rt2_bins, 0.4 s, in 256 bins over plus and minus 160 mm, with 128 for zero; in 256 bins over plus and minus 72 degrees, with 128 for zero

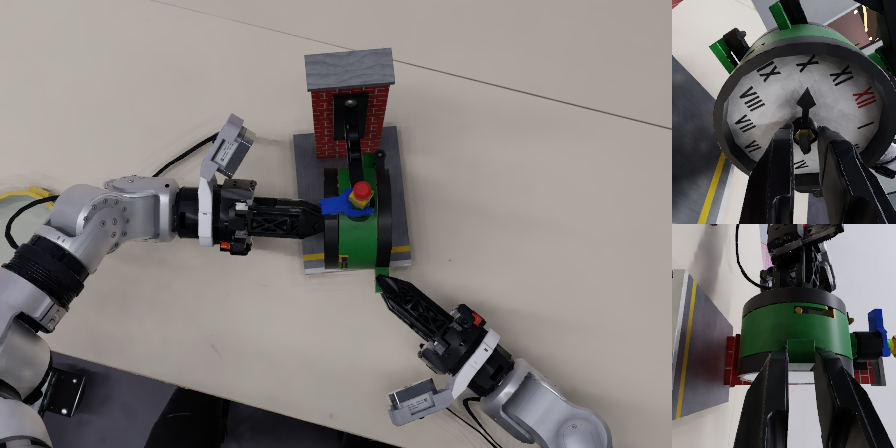R 247 -59 96, 50 87 3, -1 -2 100, 14. L 298 14 98, 14 -99 -6, -49 -12 86, 13. Camera 142 -30 848, 20 4 -98, 18 -98 0

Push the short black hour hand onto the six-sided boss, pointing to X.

0 128 128 128 128 128 128 255 128 128 128 128 128 128 159
